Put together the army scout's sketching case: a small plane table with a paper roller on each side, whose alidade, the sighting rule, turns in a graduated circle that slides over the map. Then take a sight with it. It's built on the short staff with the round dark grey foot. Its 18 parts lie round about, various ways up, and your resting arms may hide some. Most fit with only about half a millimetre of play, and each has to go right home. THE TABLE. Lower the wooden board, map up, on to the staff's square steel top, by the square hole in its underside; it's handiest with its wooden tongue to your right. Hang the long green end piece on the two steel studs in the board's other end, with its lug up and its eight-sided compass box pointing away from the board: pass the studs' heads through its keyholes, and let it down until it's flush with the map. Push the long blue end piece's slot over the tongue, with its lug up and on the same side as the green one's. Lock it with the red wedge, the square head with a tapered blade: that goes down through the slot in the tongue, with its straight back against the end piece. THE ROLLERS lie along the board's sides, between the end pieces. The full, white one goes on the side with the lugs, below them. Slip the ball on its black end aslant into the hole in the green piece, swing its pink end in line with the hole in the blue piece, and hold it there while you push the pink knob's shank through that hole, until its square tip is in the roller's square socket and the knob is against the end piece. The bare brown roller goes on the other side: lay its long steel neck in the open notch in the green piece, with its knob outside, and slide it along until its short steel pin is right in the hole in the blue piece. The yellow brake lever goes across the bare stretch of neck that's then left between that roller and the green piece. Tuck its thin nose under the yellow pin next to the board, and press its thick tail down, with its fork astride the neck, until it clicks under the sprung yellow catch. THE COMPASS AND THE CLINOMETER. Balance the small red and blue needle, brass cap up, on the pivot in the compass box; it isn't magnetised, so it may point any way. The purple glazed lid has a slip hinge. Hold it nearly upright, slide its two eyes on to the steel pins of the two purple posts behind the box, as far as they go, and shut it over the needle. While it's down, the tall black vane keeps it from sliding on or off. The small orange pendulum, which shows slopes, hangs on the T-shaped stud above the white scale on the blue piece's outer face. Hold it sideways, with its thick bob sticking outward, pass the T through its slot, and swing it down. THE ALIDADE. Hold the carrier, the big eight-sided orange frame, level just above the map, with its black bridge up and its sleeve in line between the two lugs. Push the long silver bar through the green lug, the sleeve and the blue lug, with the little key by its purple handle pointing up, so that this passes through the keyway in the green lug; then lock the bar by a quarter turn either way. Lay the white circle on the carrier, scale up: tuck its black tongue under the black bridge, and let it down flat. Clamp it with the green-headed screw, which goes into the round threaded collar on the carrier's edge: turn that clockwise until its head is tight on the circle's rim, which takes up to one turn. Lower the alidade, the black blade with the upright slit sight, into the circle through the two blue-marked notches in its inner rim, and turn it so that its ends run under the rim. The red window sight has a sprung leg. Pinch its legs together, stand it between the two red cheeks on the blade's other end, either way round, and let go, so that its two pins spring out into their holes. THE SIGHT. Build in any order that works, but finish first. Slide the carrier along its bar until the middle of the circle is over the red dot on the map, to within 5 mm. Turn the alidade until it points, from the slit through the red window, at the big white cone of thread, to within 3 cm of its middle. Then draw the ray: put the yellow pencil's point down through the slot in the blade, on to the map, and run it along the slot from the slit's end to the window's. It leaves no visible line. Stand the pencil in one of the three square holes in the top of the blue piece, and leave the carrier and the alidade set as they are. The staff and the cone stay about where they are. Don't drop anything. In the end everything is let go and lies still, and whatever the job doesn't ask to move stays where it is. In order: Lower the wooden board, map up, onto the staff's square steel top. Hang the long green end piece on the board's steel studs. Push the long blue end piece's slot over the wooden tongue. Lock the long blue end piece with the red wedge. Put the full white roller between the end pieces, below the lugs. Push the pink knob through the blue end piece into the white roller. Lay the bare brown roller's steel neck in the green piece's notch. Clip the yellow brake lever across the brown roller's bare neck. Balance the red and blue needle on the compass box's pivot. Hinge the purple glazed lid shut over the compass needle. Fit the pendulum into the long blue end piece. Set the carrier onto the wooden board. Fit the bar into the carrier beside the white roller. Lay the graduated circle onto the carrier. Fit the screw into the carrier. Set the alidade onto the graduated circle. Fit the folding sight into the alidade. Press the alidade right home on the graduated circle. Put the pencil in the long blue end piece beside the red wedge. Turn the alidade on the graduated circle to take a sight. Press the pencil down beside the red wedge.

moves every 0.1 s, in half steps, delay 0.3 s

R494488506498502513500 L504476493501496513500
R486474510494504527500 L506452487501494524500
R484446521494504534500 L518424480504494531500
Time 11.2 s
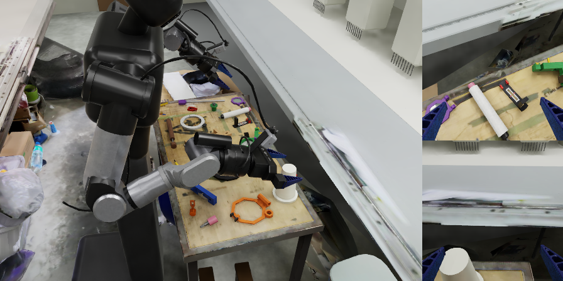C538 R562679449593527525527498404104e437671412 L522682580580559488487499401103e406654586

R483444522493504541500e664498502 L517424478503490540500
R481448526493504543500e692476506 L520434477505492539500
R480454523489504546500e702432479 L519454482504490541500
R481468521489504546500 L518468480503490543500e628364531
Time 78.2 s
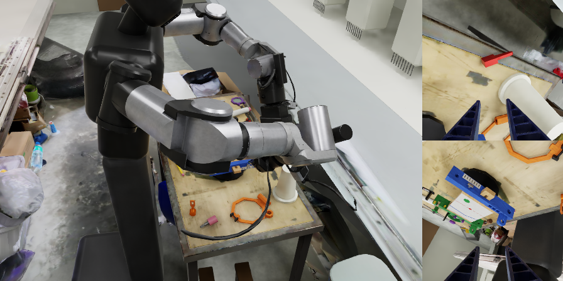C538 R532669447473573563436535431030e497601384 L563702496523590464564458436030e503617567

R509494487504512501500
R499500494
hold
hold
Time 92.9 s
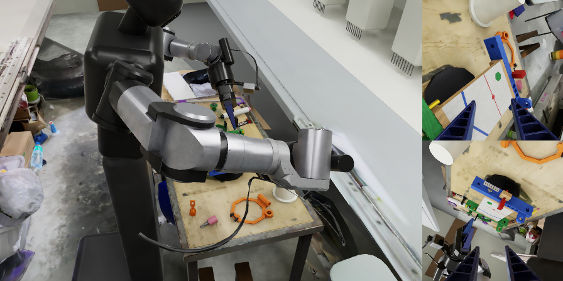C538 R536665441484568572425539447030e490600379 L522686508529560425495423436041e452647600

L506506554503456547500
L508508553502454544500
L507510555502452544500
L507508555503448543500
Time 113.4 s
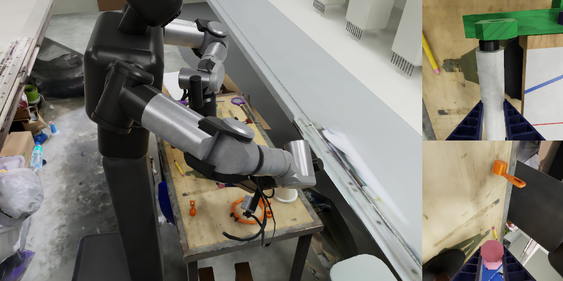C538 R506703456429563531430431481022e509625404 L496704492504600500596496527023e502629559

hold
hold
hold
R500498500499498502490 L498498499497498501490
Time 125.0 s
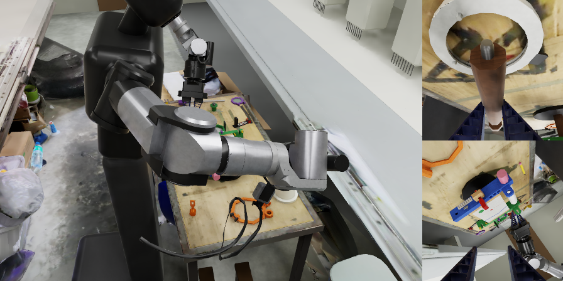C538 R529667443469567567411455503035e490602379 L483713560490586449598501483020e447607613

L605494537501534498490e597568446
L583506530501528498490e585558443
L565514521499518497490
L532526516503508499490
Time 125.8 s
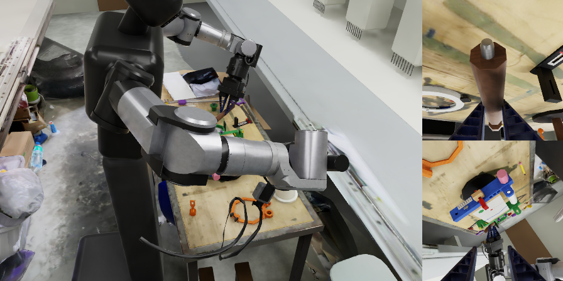C538 R529667443469567567411455503035e490602379 L514716571472586457583500444020e477629597

hold
hold
L500504500
L500508500
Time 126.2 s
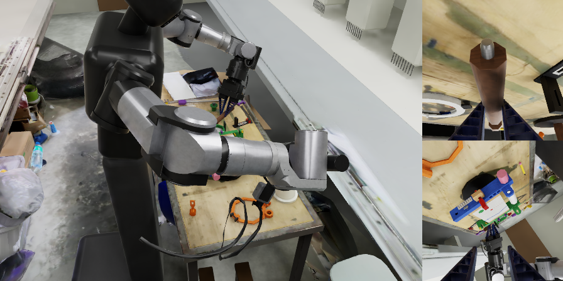C538 R529667443469567567411455503035e490602379 L513718572472586458583500445020e478630597

L499510502
L499510502
L499510502
L499512502
L498512503
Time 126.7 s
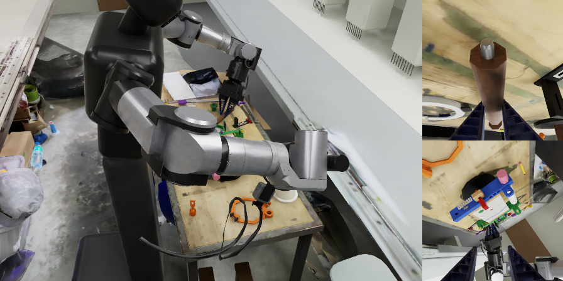C538 R529667443469567567411455503035e490602379 L513719572472586458583500444020e478631596

L498510503
L499508502
L499508502
L499508502
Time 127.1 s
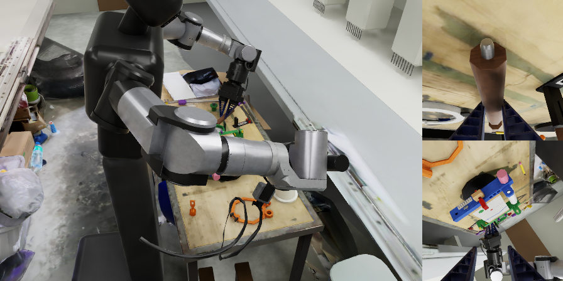C538 R529667443469567567411455503035e490602379 L513721572472586458583500444020e479632595

L499510502
L499506502
hold
L500500500
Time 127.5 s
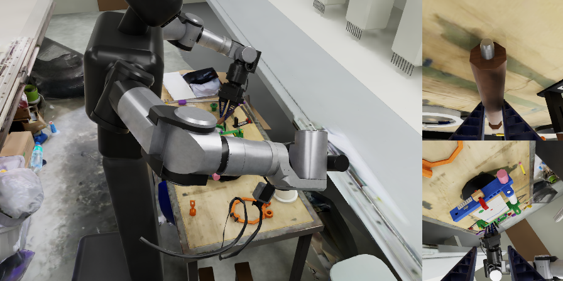C538 R529667443469567567411455503035e490602379 L513722572472586458583500444020e479633594

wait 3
L500500500500500500514
L500500500500500500514
L500500500500500500512
hold
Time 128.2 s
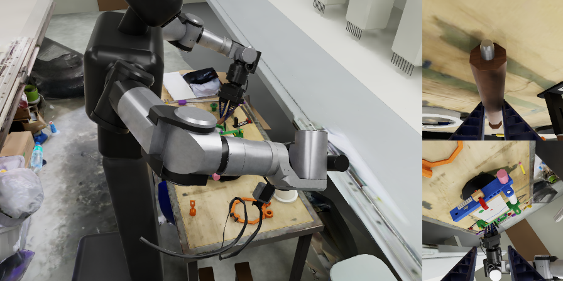C538 R529667443469567567411455503035e490602379 L513723572472586457583500444020e479633594

hold
hold
hold
hold
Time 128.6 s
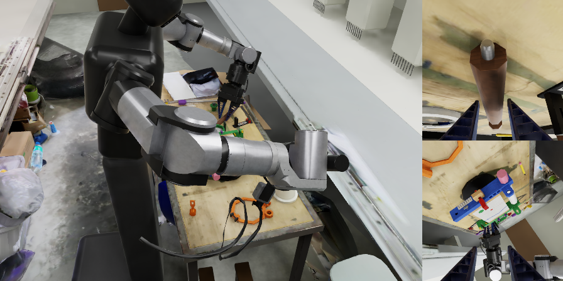C538 R529667443469567567411455503035e490602379 L513723572472586457583500444033e479633594

hold
L502492504
L506484509
L509470515
L513462520
L515462521
L514464519
L508478513
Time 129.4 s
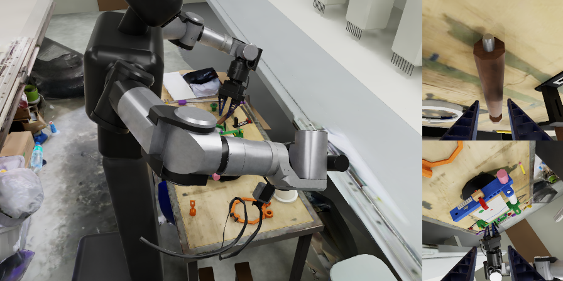C538 R529667443469567567411455503035e490602379 L515719574471586458583500444033e480632594

L505492503
hold
hold
hold
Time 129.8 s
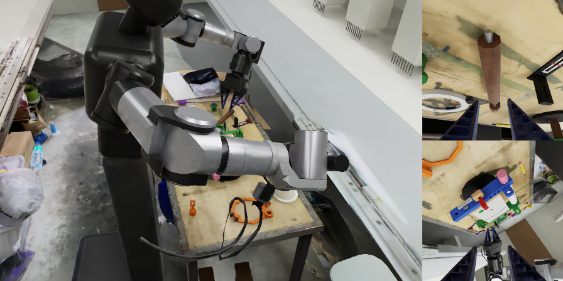C538 R529667443469567567411455503035e490602379 L517713577471586458583500444033e481629594

L496498507501518496500
L492498512504536491500
L492498516506552487500
L491498518507562486500
L492498516507564486500
L494498517505566484500
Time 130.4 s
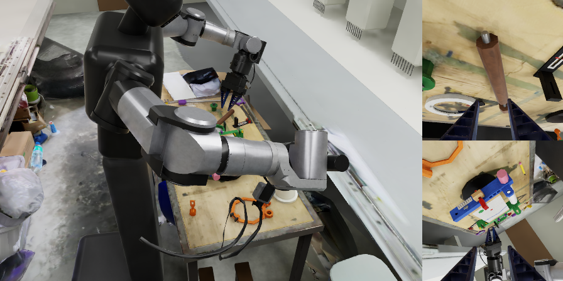C538 R529667443469567567411455503035e490602379 L515713579468589467567497426033e482627595

L495498516504566486500
L496498514503568488500
L498498511501568491500
L500498512503568492500
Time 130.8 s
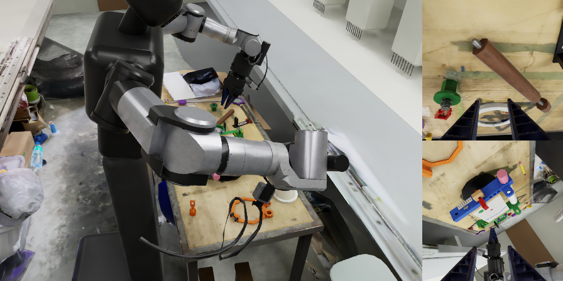C538 R529667443469567567411455503035e490602379 L514713583467593487525496403033e481624596

L502498508503568492500
L501498506500568493500
L502498501500570493500
L500498500502570494500
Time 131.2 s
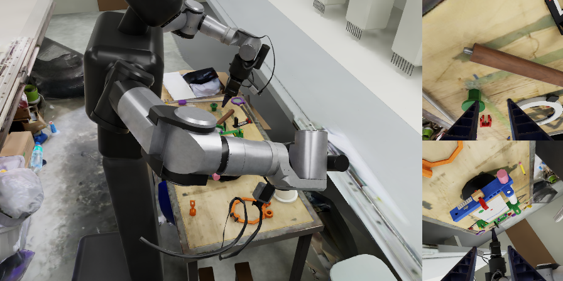C538 R529667443469567567411455503035e490602379 L514713586471596505473497404033e480621598

L500498493499570497500
L499498490501570498500
L501498484501572498500
L500498481498572499500e483504511
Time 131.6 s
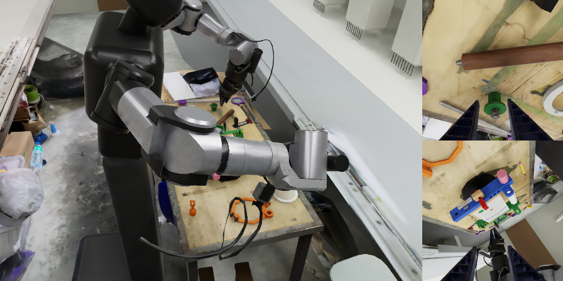C538 R529667443469567567411455503035e490602379 L515712587480597517434499425033e478619600

L498498477498570499500e481504511
L493500474499570502500
L491500466499572502500
L488500464500570500500
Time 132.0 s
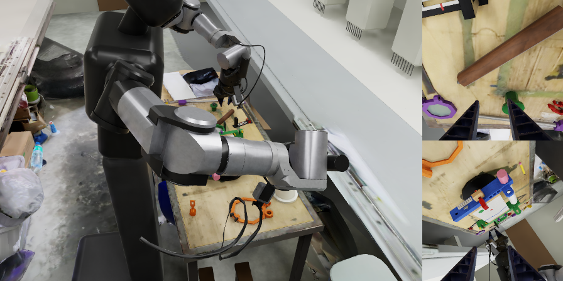C538 R529667443469567567411455503035e490602379 L516712584493597525405501470033e476618601

L487500458497570501500
L486498455497568501500
L487498465499552502500
L487500472499540502500
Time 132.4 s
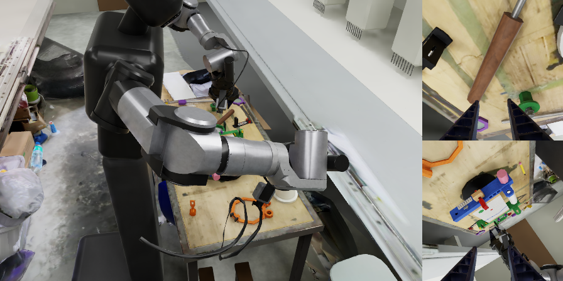C538 R529667443469567567411455503035e490602379 L514712576507597524404500529033e473617603

L497500486500520500500
L496500495
hold
hold
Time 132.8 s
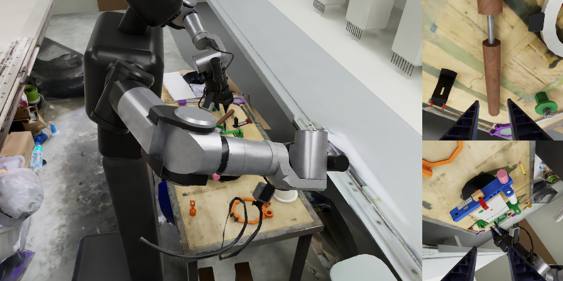C538 R529667443469567567411455503035e490602379 L513711571513597521416500555033e472615604

hold
L502522504
L505542510502500497500
L503546514
L501538510
L503530507
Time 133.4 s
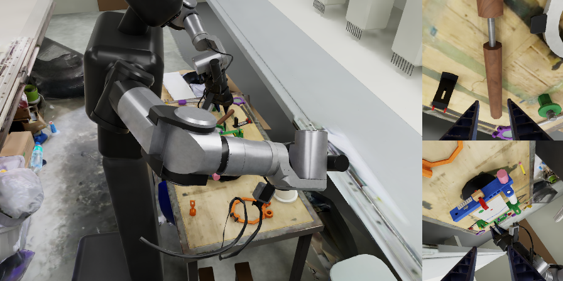C538 R529667443469567567411455503035e490602379 L513714571515597521417501556033e472617604

L501526506e513502492
L501514503e512496493
L502502504
hold
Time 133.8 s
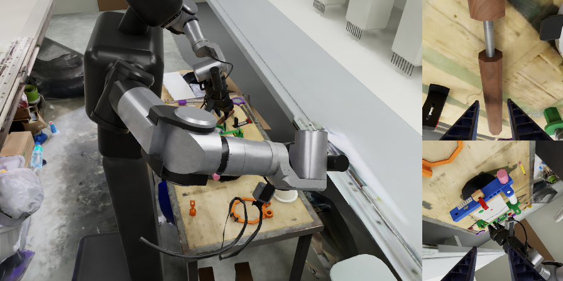C538 R529667443469567567411455503035e490602379 L514721573515597521417501555033e472620603

hold
L503502499500500500466
L503500499500500500466
L500500500500500500481
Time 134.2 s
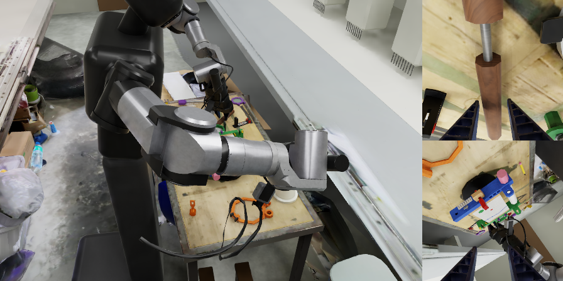C538 R529667443469567567411455503035e490602379 L514722573515597522417500556033e474620603

L500500500500500500480
L500500500500500500480
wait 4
R498506506502484489505 L501470498
R498510511507470478505 L501438498500496500490
R499512516509458468500 L510420480492468490490
R499516516509450461500 L512422463485442486490
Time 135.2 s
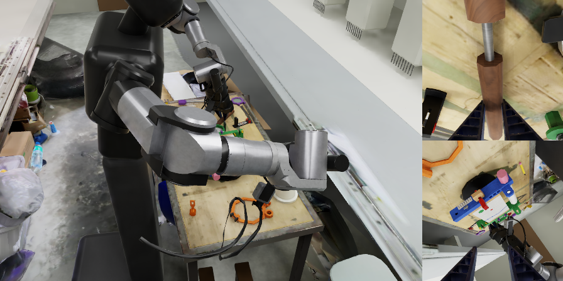C538 R528667443468567567410456501036e491602379 L514721573514597522417500555020e474619603

R499516521512448460500 L515426455482436484490
R497516519515448459500 L518430457482434484490
R497518519515446459500 L516436458483434486490
R497518519513446461500 L517440456484434485490
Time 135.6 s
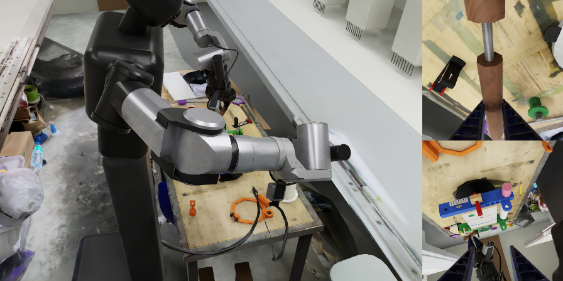C538 R527671446464572559408484463040e495605383 L515705567515597518403511521020e474613603

R497516519515446462500 L513450454483434486490
R497516519516446460500 L513456454482434488490e518510488
R496516521518444462500e508522510 L514462457483432489490e520512484
R496518521517444463500e508526510 L514470457482430491490
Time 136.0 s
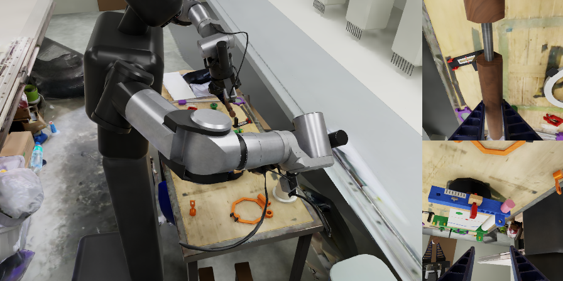C538 R527675449464576554427512433040e498608385 L517694559516598514405519474020e477611602

R494518520519446464500 L516474458482430491490
R494518520519446464500 L516474458482432491490
R494520520517446463500 L514476457483432494490
R494518520518444462500 L514478457483430494490
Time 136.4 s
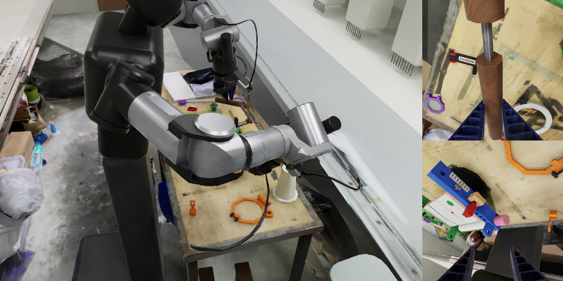C538 R526679453465580548467538413040e500611387 L519687550517598510434519427020e481612598

R494518520518444462500 L514480457482430495490
R494518520519444464500 L512482455482432498490e520486480
R494518520517444466500 L514484457484430499490e523482476
R497518519519444464500 L514486457484430499490
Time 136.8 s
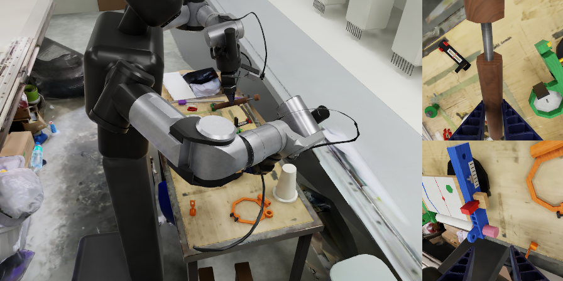C538 R525684457470584545524553418040e501614388 L522682540517598506489508401020e486613593

R494518520519444464500 L511488457483432501490
R494520520517446463500e491524496 L512488455483432503490
R494520520517444463500e489526495 L512492455483430503490
R493518522517444463500 L512496455483430503490e516492479
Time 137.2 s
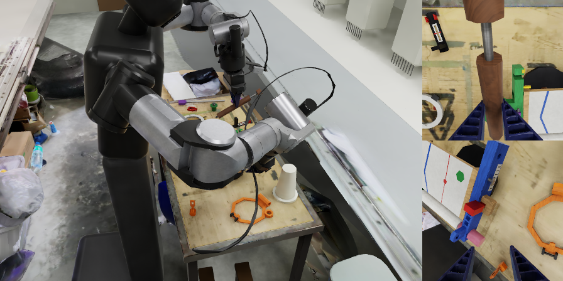C538 R525688460473585544563551441040e501616388 L524679532516599503535497407020e490612590

R494518520515446462500 L512504455484432506490e517494478
R492518519515446462500 L514510457486432507490
R494518517514448464500 L511520457486430510490
R494516517513450465500 L511526457488430511490
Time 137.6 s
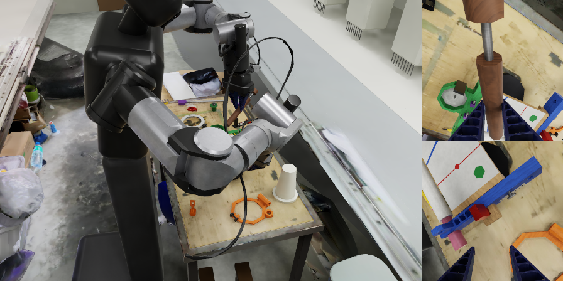C538 R524692464479587545592533481040e499620387 L527678522513599498578488439020e494613585

R496512514511460472500 L511532457487432513490
R496510509509470479500 L511536454486432515490
R498506503504486491500 L510540463488442511490
Re496512499 L507542471490454508490
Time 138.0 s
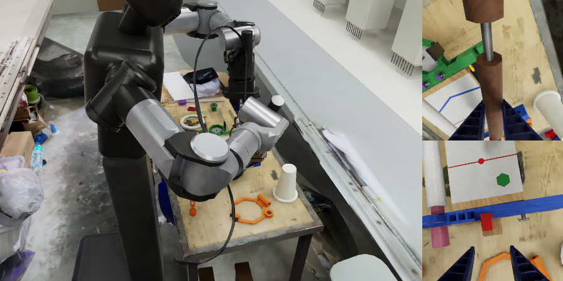C538 R523696468484587547598507520040e496622386 L529682513508599493599492489020e497617580

Re497510501 L503544485496476507490
L501542496
L500524500
L498508499
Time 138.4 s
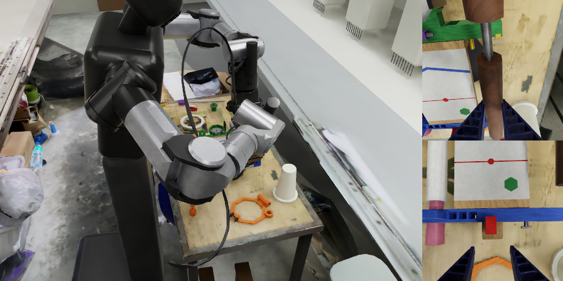C538 R523697469486587547596500529040e495623385 L531690506504599487596499527020e498623576

hold
hold
R499514509
R495528518
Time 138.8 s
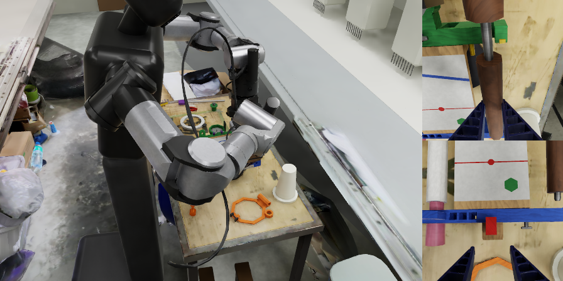C538 R523697469486587548596500529040e495624385 L531694506503599487596501528020e497625575

R494532517
R494526513
R496520509
R497518508
R501512503
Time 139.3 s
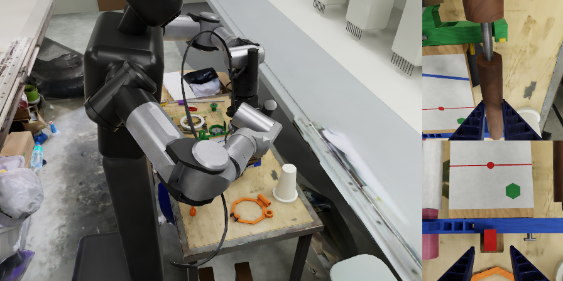C538 R522702472486587548596499530040e496627387 L531694505503599487596500528020e497625575

R500506500
hold
hold
R500502500500500500460
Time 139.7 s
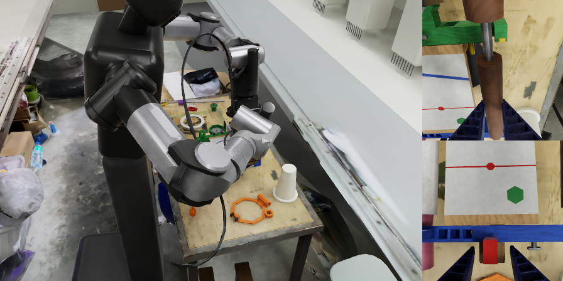C538 R522704473486587548596500529040e496629388 L531694505503599487596500528020e497625575

R500502500500500500460
R501502498500500500475
R501502498500500500475
R498502499500502500475
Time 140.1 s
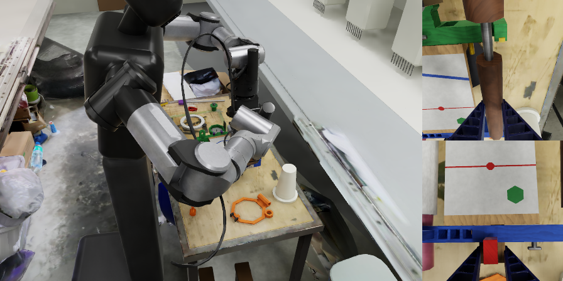C538 R522704473486587548596500529026e496629388 L531694505503599487596500528020e497625575

hold
hold
hold
hold
L502500501
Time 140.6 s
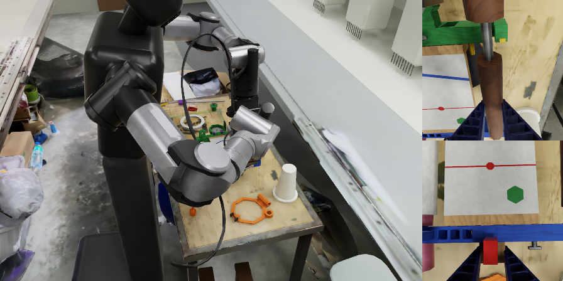C538 R522704473486587548596500529026e496629388 L531694505503599487596500528020e497625575

L502500501498502499490
L500504500
L501506503
L499508502
L499508502
L499510502
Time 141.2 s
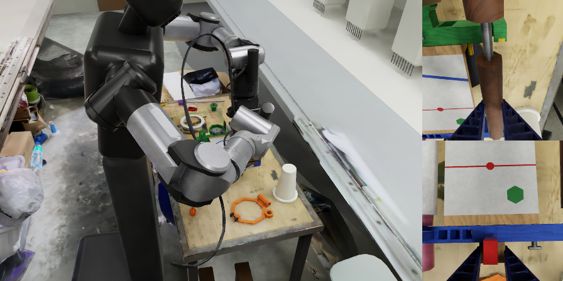C538 R522704473486587548596500529026e496629388 L531695505504599486596500528020e497626575

L500510500
L500510500
L500508500
L500508500
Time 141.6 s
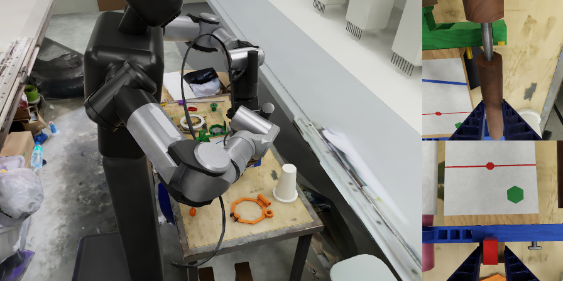C538 R522704473486587548596500529026e496629388 L531697506504599486596500528020e497627575

L499510497
L499508497
L499508497
L501508498
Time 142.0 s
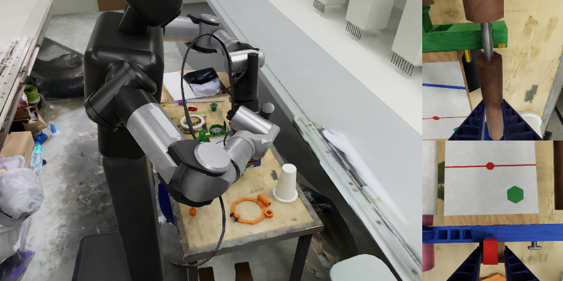C538 R522704473486587548596500529026e496629388 L531698505504599486596500528020e497627575

L500506500
L500504500
L500504500498500499490
L500506500
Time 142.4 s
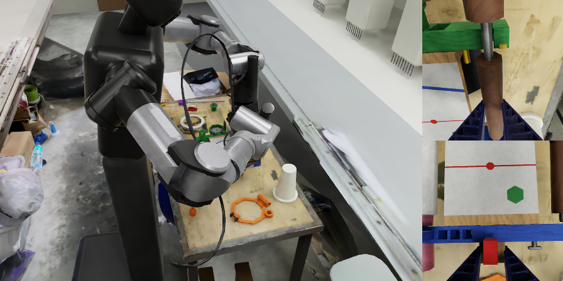C538 R522704473486587548596500529026e496629388 L531700505504599486596500528020e497628575

L499504502497502501490
L500506500492502497490
L501508503488498497490
L498508503488500497490
